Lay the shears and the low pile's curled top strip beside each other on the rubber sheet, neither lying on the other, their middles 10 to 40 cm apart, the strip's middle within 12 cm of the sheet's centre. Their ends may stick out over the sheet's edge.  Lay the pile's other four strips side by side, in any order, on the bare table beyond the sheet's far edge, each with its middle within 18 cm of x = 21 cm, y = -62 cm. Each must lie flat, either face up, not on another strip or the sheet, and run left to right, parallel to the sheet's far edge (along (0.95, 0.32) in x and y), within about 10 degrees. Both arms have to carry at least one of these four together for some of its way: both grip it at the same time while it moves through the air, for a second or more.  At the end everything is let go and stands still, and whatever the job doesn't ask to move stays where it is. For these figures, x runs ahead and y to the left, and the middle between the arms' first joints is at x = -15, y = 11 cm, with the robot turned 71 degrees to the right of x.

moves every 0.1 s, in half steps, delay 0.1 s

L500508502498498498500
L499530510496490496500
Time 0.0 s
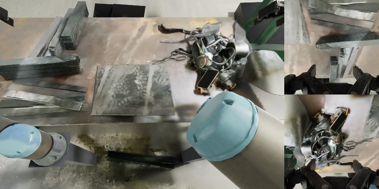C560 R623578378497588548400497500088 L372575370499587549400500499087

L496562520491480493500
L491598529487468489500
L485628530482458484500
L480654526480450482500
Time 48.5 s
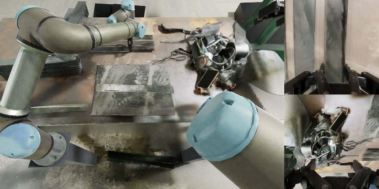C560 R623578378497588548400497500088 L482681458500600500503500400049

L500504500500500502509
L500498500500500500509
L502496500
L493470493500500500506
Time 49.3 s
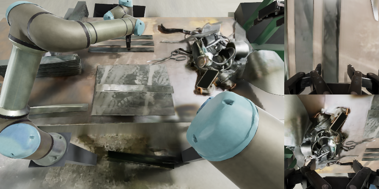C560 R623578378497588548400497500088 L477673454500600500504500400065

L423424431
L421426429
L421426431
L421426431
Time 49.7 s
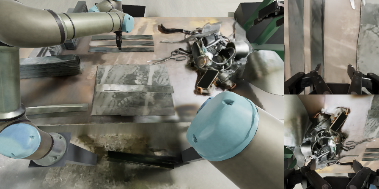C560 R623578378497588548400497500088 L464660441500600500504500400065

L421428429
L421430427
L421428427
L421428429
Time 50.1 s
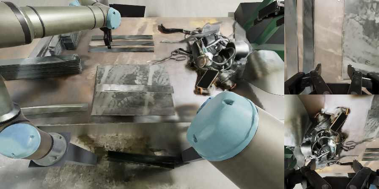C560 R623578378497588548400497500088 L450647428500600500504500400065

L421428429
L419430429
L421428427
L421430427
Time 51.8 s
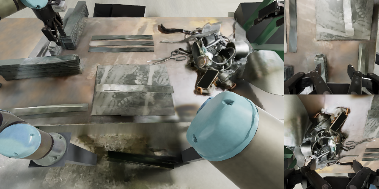C560 R623578378497588548400497500088 L406608388500600500504500400065

L416568506
L371604500
L336632483
L309654456
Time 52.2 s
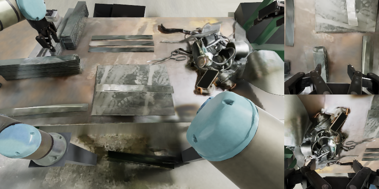C560 R623578378497588548400497500088 L390621388500600500504500400065

L296664421
L296668384
L311662351
L335652327
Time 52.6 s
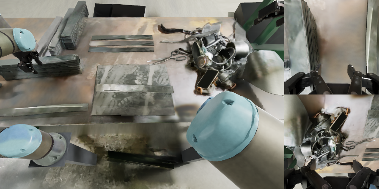C560 R623578378497588548400497500088 L354650373500600500504500400065

L368634315
L405612320
L437590339
L464564373
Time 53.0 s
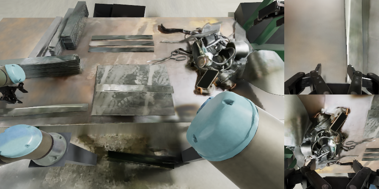C560 R623578378497588548400497500088 L331674340500600500504500400065

L483540421
L493516465
L497504492
hold
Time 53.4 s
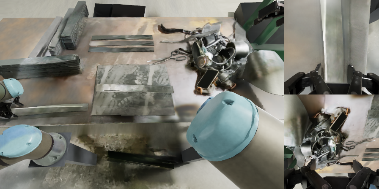C560 R623578378497588548400497500088 L328681327500600500504500400065

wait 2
L500502502
L500504500
L500506500
L500508498
L500508500
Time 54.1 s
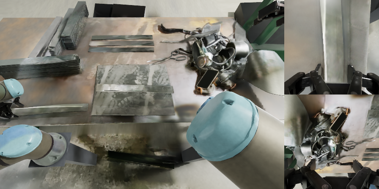C560 R623578378497588548400497500088 L328681327500600500504500400065

L500506500
L500506500
L500506498
L500506498
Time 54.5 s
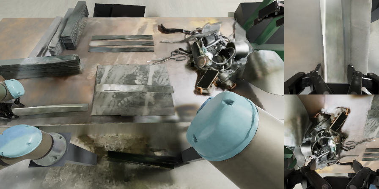C560 R623578378497588548400497500088 L328682327500600500504500400065

L500504498
L500506500
L500506500
L500504500
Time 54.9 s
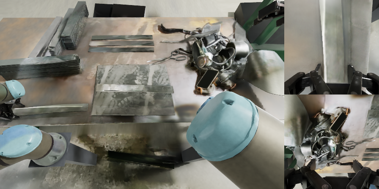C560 R623578378497588548400497500088 L328683327500600500504500400065

hold
L500498500500498500460
L500498500500498500460
L500498500500500500460
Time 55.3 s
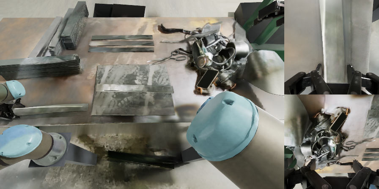C560 R623578378497588548400497500088 L328683327500600500505500400055

L500500500500500500460
L500498500500500500460
L500498500500500500460
hold
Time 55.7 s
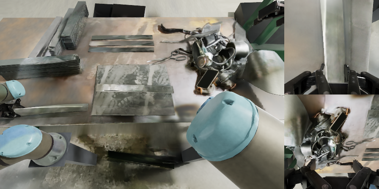C560 R623578378497588548400497500088 L328683327500600500505500400047

hold
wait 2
R501502506500496498500
R502510520496486496500
R500524546493472493500
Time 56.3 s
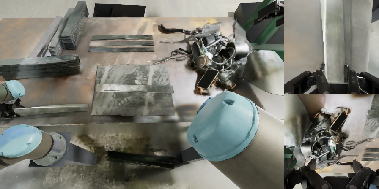C560 R623578378497588548400498498088 L328683327500600500505500400047

R497542573489456487500
R487562598486440483500
R475582617484428479500
R454606635482418478500
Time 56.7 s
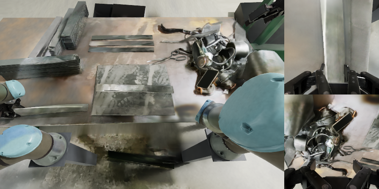C560 R622586392492591540405505469088 L328683327500600500505500400047

R427632643482412476500
R397658646482406476500
R370680637484402475500
R347696621484400475500
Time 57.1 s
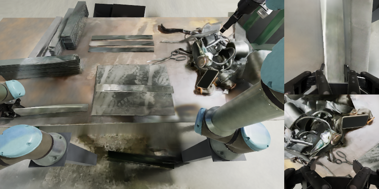C560 R608611417488597523437510423088 L328683327500600500505500400047

R332706596484402477500
R326710571486408479500
R329704544488414481500
R341688521488424483500
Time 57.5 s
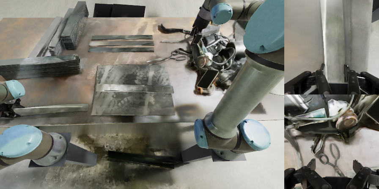C560 R578648434492599508493507400088 L328683327500600500505500400047

R366658505491438487500
R399622495493452491500
R439576494495470494500
R474534496498486496500
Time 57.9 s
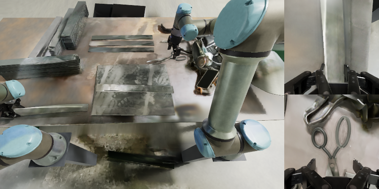C560 R555674434499600500531501405088 L328683327500600500505500400047

R492508501
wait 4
R504510502
R511526505
R513534507
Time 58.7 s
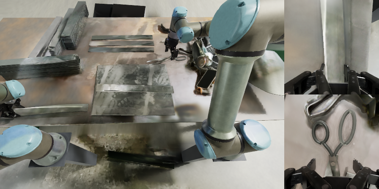C560 R553678435500600500534500406088 L328683327500600500505500400047

R510524503
R504510500
hold
hold
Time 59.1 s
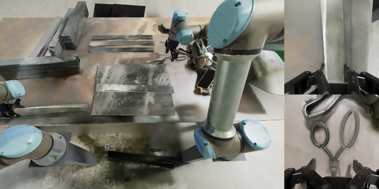C560 R555681435500600500534500406088 L328683327500600500505500400047

hold
R502502500500500500463
R500504500500500500463
R500506500500500500464
R500504500500500500479
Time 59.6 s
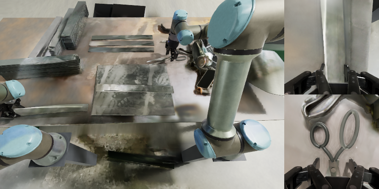C560 R555682435500600500534500406063 L328683327500600500505500400047

R500502500500500500495
R500502500
hold
R500502500
R500502500
hold
R500504500
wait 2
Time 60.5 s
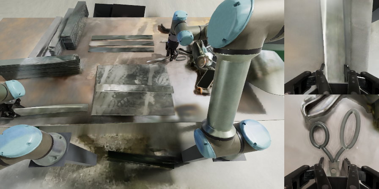C560 R555683435500600500534500406051 L328683327500600500505500400047

R500502500
hold
R500504500
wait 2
R500502500
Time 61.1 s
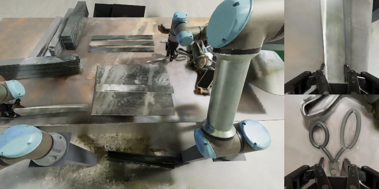C560 R555684435500600500534500406051 L328683327500600500505500400047

hold
hold
R500502500
hold
R500504500
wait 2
R500502500
R500500500
hold
R500498500
R500496498
R500494500
R500494500
R500496502
R500496502
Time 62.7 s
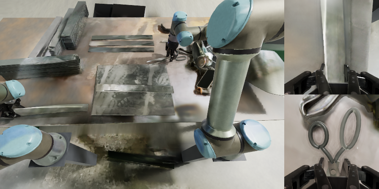C560 R555684435500600499534500406051 L328683327500600500505500400047

R500494502
R498492502
R498492502
R498494502
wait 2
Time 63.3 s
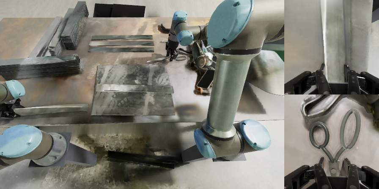C560 R555683435500600500534500406051 L328683327500600500505500400047

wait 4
R500502500
R502504500
hold
R502504498
R502504498500500500460
R502504498500500500460
R500502500500500500460
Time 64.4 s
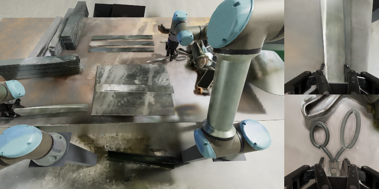C560 R555683435500600500534500406042 L328683327500600500505500400047

R500500498500500500467
R500498498500500500476
R500498498500500500476
R500492498500500500476
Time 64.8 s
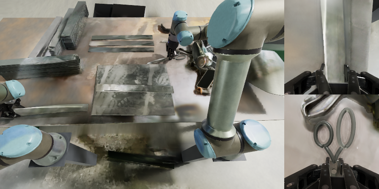C560 R555683435500600500534500406024 L328683327500600500505500400047

R500488500
R496468500
R494452501
R474434502502504500490
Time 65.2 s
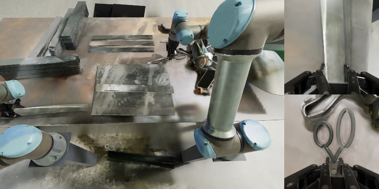C560 R555680435500600500534500406024 L328683327500600500505500400047

R454430502500506500490
R446440501500506500490
R454454500
R474478500
